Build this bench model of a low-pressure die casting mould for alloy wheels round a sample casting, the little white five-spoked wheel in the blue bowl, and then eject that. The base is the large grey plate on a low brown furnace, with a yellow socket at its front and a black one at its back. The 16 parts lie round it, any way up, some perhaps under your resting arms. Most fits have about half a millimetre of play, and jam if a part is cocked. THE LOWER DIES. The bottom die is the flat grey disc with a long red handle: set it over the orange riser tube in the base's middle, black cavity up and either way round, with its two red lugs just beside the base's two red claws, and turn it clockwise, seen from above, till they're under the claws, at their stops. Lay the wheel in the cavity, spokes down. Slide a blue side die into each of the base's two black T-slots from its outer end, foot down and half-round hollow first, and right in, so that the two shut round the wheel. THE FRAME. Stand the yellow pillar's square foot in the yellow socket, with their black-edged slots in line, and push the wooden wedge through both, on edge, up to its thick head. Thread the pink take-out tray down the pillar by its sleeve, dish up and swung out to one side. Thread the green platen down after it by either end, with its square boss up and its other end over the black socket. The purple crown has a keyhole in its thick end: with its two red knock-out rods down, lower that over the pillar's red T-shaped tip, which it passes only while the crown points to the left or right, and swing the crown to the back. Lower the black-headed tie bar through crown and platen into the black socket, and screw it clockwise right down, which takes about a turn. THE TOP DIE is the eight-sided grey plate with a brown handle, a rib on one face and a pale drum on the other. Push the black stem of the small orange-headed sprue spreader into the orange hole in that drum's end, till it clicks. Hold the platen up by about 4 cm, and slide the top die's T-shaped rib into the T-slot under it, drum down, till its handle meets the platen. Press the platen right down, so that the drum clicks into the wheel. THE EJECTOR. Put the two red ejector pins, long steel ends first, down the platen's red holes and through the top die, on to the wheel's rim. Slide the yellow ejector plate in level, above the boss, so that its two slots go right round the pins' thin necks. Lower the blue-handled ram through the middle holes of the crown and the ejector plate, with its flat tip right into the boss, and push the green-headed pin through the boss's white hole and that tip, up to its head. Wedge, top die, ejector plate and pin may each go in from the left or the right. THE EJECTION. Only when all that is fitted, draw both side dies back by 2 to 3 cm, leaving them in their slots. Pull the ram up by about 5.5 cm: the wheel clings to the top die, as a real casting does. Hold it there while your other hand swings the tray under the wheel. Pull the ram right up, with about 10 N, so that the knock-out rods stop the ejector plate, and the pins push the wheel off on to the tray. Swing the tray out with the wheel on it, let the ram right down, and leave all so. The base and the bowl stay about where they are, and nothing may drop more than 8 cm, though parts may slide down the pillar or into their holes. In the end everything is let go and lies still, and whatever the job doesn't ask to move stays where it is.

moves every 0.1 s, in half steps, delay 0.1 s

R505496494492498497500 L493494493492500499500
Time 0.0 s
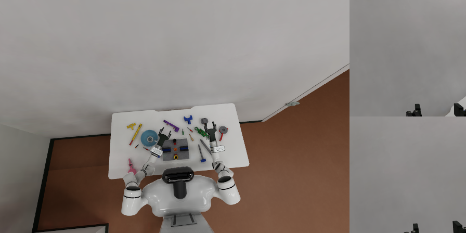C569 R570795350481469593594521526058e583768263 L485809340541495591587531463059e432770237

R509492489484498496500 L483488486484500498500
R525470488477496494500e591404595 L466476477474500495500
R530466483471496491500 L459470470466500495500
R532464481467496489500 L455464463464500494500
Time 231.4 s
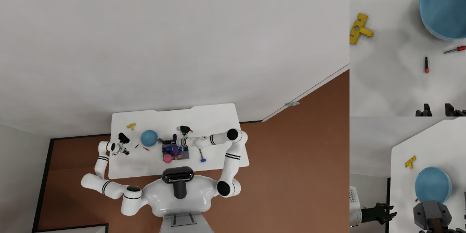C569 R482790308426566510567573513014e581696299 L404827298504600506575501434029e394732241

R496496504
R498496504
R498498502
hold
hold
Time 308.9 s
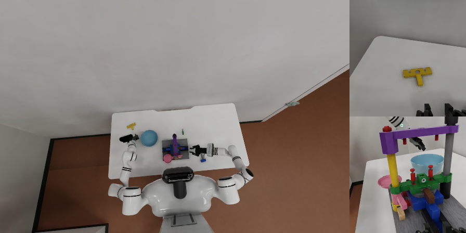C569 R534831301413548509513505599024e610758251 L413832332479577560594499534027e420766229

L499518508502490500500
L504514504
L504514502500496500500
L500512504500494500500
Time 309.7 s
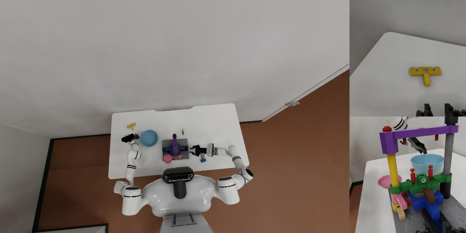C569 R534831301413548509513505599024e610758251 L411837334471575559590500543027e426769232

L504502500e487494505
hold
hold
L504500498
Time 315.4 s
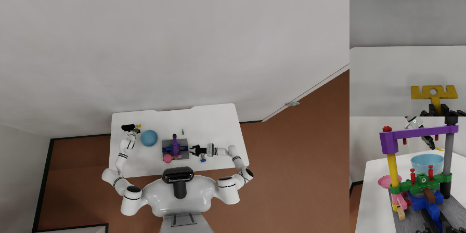C569 R534831301413548509513505599024e610758251 L419829344495584554600503506013e410753248

L526482476494520499490
L546480466490532499490
L552476463492538499490
L552478463492538499490
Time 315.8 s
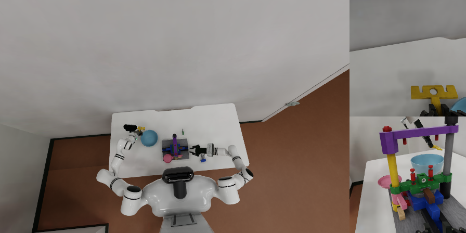C569 R534831301413548509513505599024e610758251 L428824338506587550599502484013e405748247

L552484461492538497490e476466500
L552484465494538497490
L551482467496536496490
L554484465498536496490
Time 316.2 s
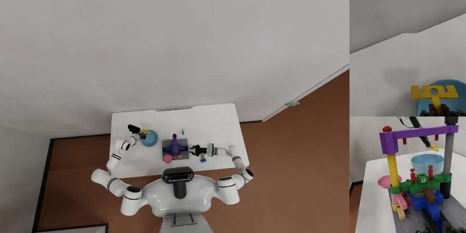C569 R534831301413548509513505599024e610758251 L439820331521588542591498458013e401742247

L552486463498538496490
L552488461499538494490
L552490463501536492490
L554490463501536492490
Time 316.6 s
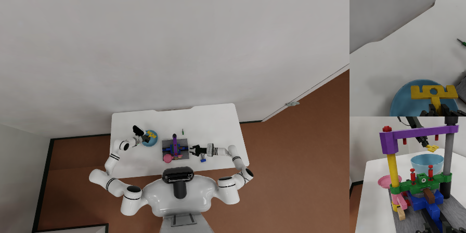C569 R534831301413548509513505599024e610758251 L451817324536587534574495433013e400740247

L552492461501536492490
L552492465503536492490
L554496465505534490490
L556498463505534488490
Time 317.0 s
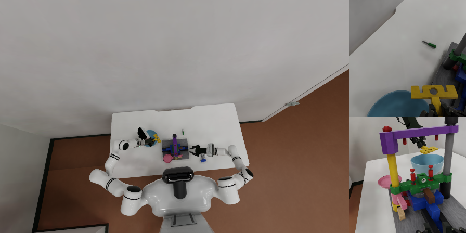C569 R534831301413548509513505599024e610758251 L462815317549583525553495415013e400741247

L556504461505534486490
L556508463505534486490
L554512463505532486490
L549510467505528488490
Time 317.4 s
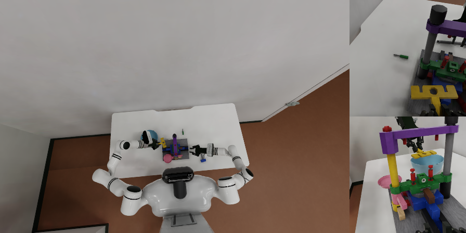C569 R534831301413548509513505599024e610758251 L472816310560578517532496405013e403745247

L535508475503518492490
L528508479503516492490
L528508481505516492490
L526506482503514494490
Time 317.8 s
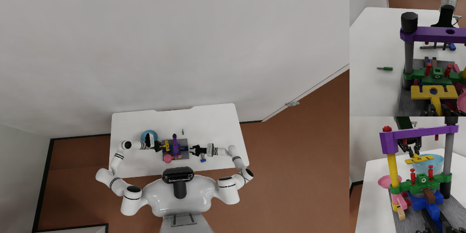C569 R534831301413548509513505599024e610758251 L479817306567573511517499401013e405748248

L522504484501510494490
L519504490500506496490e512514499
L517502492
L517502494500502498490
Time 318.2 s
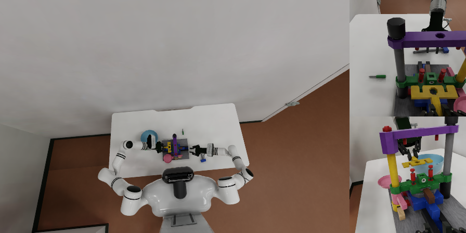C569 R534831301413548509513505599024e610758251 L483818304570571508511500401013e408751248

L517502494
L517502496500504500490
L511502495
L506500497
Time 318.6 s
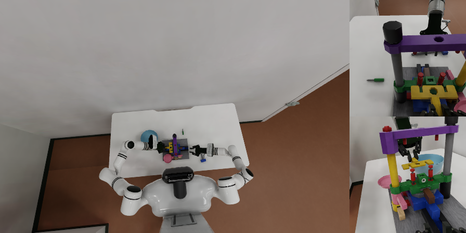C569 R534831301413548509513505599024e610758251 L485818304570571507509501400013e409751249

L502502496
L502502496
L502502496
L501504494
L500502496
hold
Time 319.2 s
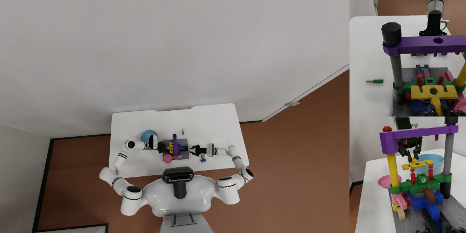C569 R534831301413548509513505599024e610758251 L486818303570571506508501400013e409752249

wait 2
L508502499498498496490
L516504500499498494490
L512502503
L510500503
L514498503
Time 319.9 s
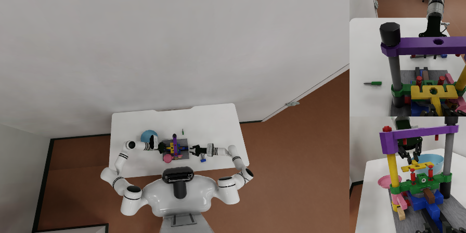C569 R534831301413548509513505599024e610758251 L488819303572569506509499400013e410753249

L512498503
L514496503
L514498503
L512498503
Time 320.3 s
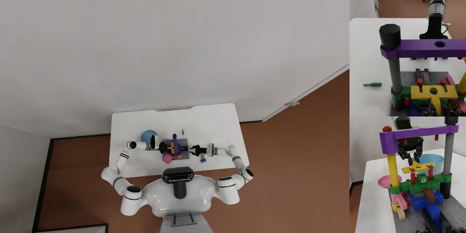C569 R534831301413548509513505599024e610758251 L491819303572569506510499400013e411753249

L506498505
L502498502
hold
hold
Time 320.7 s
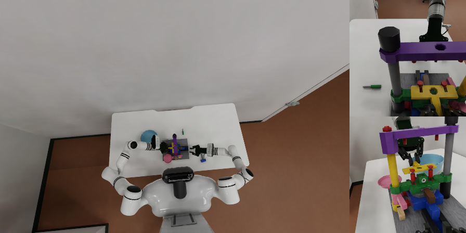C569 R534831301413548509513505599024e610758251 L491819303572569506509499400013e411753250

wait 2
L506498503
L512498503
L512498501
L514500501
L514500501
